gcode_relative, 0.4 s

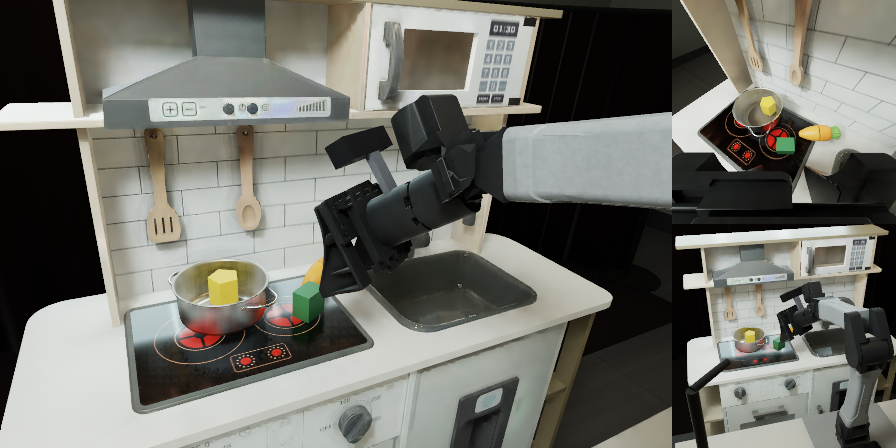R 400 75 76, 68 44 -59, 54 -84 -1, 63. Camera -23 300 355, 82 -41 -39, -43 -90 5

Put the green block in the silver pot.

G91 G1 X21.3 Y8.5 Z-24.0 A-0.1 B-0.3 C-0.9 S62.9
